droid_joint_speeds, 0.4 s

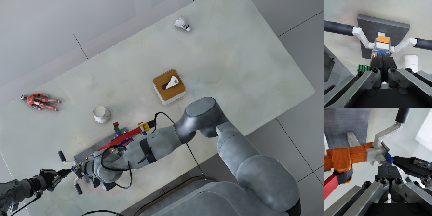R joints -16 86 -64 85 -67 2 -50, 367 272 116, 34 52 -78, -24 85 46, 0. L joints -7 -24 90 -74 127 16 -48, 367 298 112, 3 -70 -71, 96 22 -18, 0. Camera 143 0 1365, 21 -12 -97, -48 -88 0

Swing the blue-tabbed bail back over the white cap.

[0.13, -0.23, 0.14, 0.45, 0.17, 0.04, -0.29, 1.00, 0.00, 0.17, -0.03, 0.05, -0.27, 0.08, -0.24, 0.68]
